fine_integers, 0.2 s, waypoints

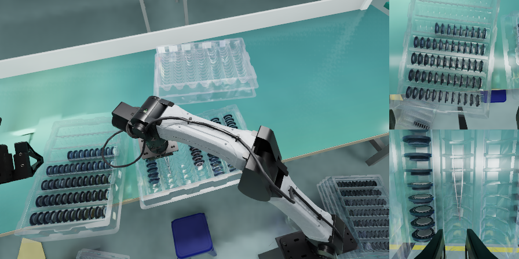R 340 66 116, 22 4 -97, 4 -100 -3, 20. L 276 353 316, 50 1 -87, -1 -100 -2, 98. Camera 2 7 699, 56 -9 -82, -23 -97 -6
33988,6587,11563,-30898,-548,-3477,2001,27641,35276,31571,-30228,192,-8050,9820

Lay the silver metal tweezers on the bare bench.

33672,6486,11078,-31121,-553,-3406,1887,27640,35275,31582,-30227,192,-8054,9820
